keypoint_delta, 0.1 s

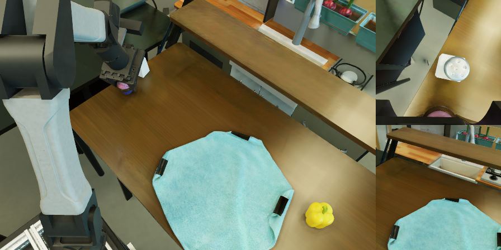R -177 601 528, 13 91 39, 96 -1 -28, 47. Camera 619, 0 83 55, 100 0 0

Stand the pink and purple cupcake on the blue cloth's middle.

R508462496542500488455501514
